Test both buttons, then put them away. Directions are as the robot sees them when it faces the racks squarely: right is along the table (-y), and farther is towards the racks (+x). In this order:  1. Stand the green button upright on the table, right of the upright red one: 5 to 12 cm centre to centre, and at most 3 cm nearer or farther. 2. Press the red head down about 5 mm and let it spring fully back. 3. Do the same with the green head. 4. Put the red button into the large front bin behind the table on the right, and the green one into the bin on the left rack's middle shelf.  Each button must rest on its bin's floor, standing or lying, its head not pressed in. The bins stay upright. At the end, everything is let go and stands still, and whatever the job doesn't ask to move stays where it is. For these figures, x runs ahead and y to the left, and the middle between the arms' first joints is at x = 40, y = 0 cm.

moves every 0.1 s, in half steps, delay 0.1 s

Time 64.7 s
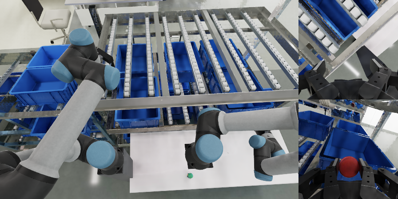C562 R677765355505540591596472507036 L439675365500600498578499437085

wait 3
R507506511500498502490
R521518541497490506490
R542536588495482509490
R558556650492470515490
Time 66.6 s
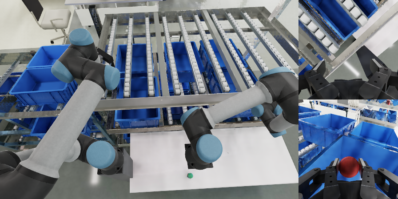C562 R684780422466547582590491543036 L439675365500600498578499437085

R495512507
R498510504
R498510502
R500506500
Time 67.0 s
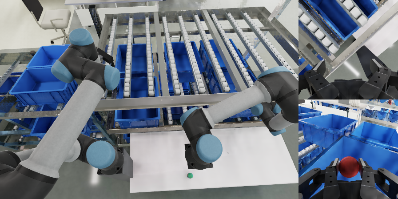C562 R683781424465547581590492544036 L439675365500600498578499437085

R500504498
hold
hold
hold
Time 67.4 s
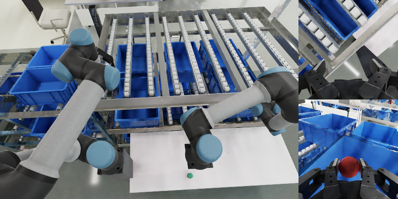C562 R683782424465547581590492544036 L439675365500600498578499437085

hold
R500508500496500498490
R496536500484500496490
R492574497468498494490
R489616495451496490490
R489648489435496486490
R496668481426498481490
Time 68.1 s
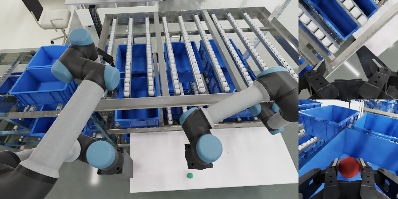C562 R682790424465557575589495545036 L439675365500600498578499437085

R505670474422502477490
R512658469424504475490
R518632470435506474490
R517598476450506478490
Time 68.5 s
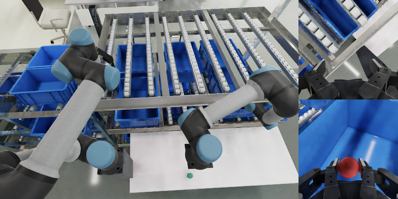C562 R682810421471580553589502546036 L439675365500600498578499437085

R514562484468504484490
R509536493481504490490
R504518497491502495490
R502508500
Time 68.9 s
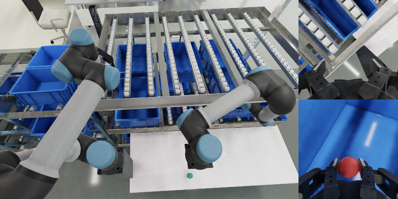C562 R684819418478589539590503544036 L439675365500600498578499437085

hold
hold
hold
hold
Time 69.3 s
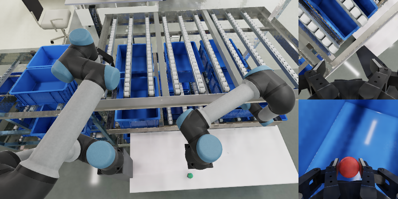C562 R684820418479590538590503543036 L439675365500600498578499437085

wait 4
R498512504
R495522505
R493534507
R493540509
R493542509
R493540509
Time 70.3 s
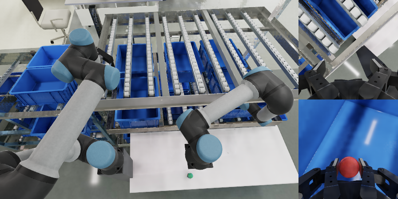C562 R684823419479590538590503543036 L439675365500600498578499437085

R493534507
R495528507
R495520505500500500520
R498514504500500500520
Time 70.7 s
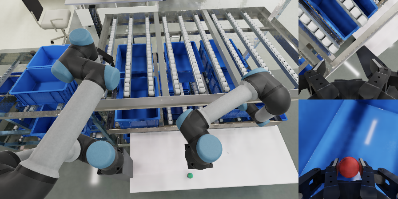C562 R683827420479590538590503543036 L439675365500600498578499437085

R498508502500500500520
R500504502500500500520
R500502500500500500517
hold
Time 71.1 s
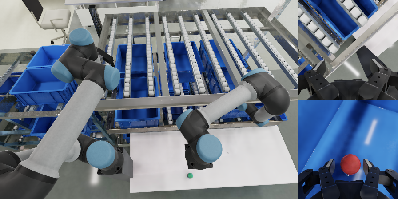C562 R683829420479590538590503543055 L439675365500600498578499437085

R500488498
R503478494
R505466493
R509456491
R511450489
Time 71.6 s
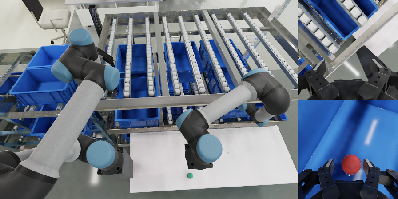C562 R682828420479590538590503543056 L439675365500600498578499437085

R514446488
R513452490
R511462491
R509474493
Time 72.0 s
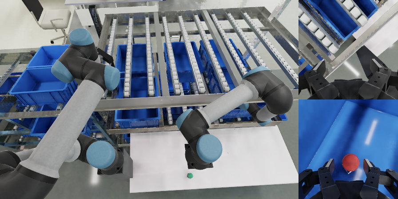C562 R683823419479590538590503544056 L439675365500600498578499437085

R507482495
R507486495
R507488495
R506490497
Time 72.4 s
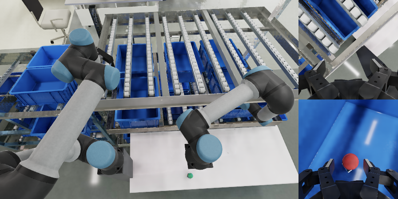C562 R683821419479590538590503544056 L439675365500600498578499437085

R504494497
R502496498
hold
hold
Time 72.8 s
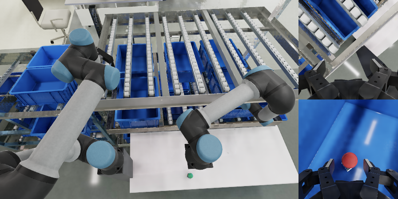C562 R684820418479590538590503543056 L439675365500600498578499437085

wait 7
R498496504504500502500
R493478509513498508500
R488450517529496514500
R483414524546494520500
R484376528562494524500
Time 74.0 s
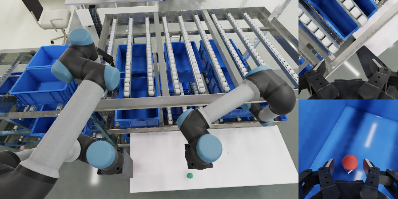C562 R683817419476588542590503544056 L439675365500600498578499437085

R490346529572496525500
R497324526578498523500
R506320521578502520500
R512332514571504515500
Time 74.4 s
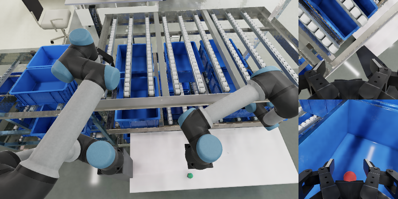C562 R681801423467570563588500547056 L439675365500600498578499437085

R515364506555506511500
R514406502537504507500
R510442499522504503500
R506468499512502501500
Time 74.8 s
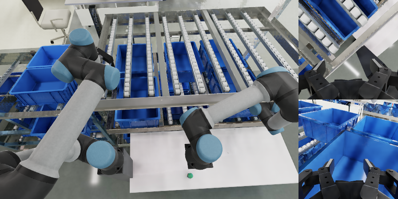C562 R682785424465551579589493544056 L439675365500600498578499437085

R504482498
R504490498
R504492498
R502494498
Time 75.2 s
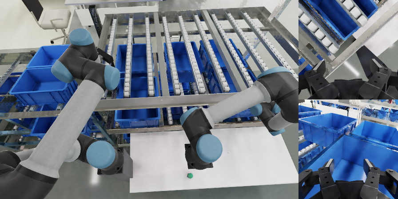C562 R683782424465547581590492543056 L439675365500600498578499437085

R502496498
hold
hold
hold
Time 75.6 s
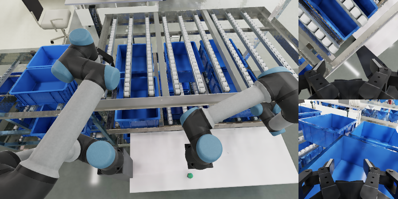C562 R683782424465547581590492543056 L439675365500600498578499437085

hold
L494502497500496500500
L479510493496488500500
L454520484492474501500
L425534471486456502500
L395548453480436502500
L371560432473418503500
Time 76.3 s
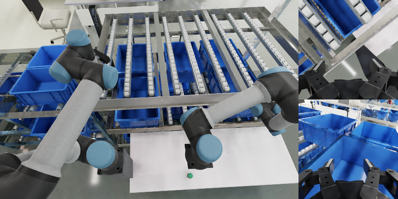C562 R683782424465547581590492543056 L435676365500600496582498443085

L352572410469402502500
L343578384464388500500
L340584358460376499500
L347586334456366497500
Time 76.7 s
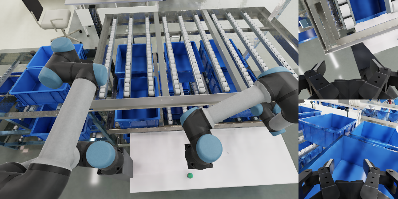C562 R683782424465547581590492543056 L417685355503599484598494481085

L362586312454358496500
L382584296450354494500
L405580285451352492500
L434576282449354488500
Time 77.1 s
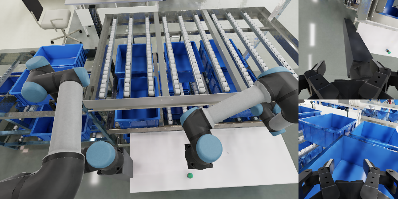C562 R683782424465547581590492543056 L399695334518594472592495539085

L459568286449358486500
L486562295452364484500
L507554309454372482500
L525546330458384481500
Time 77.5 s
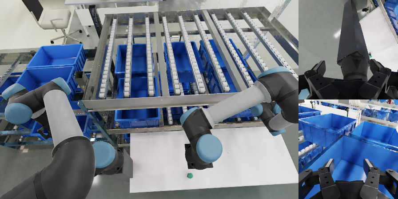C562 R683782424465547581590492543056 L392703308540587470554504584085

L536538353462396481500
L541532380468412482500
L537524408474428483500
L532518435481448488500
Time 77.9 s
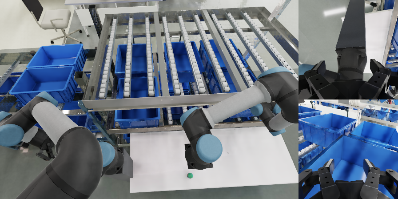C562 R683782424465547581590492543056 L395708289558579479513517598085

L521510458489466491500
L515506476493482495500
L510504487496490498500
L505502495
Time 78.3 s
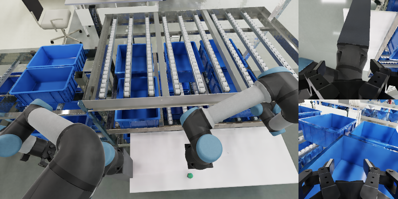C562 R683782424465547581590492543056 L398709284564576485497522598085

L504502497
hold
hold
hold
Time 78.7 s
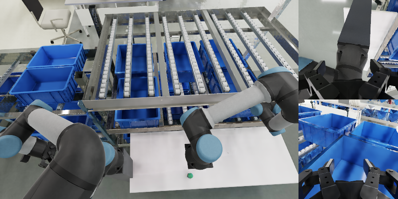C562 R683782424465547581590492543056 L398710283564575485495523597085

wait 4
L496504500500498500500
L489516491496492498500
L478538479492480497500
L466564462489466495500
L459594441483452494500
L458624414479438491500
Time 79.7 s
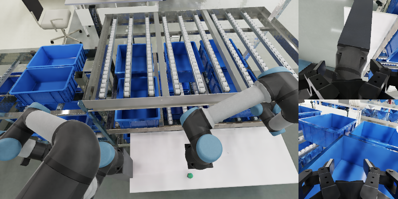C562 R683782424465547581590492543056 L396713281566574489488526596085

L465654389475426487500
L484682363472416484500
L513706342470408480500
L521666374476428483500
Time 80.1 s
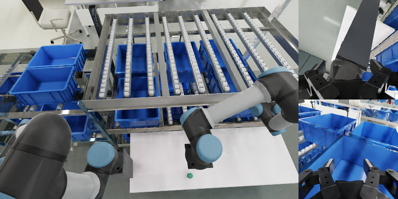C562 R683782424465547581590492543056 L392730269571570502463536586085

L554678368476424481500
L590692368477418477500
L583654397482434482500
L619674398481426478500
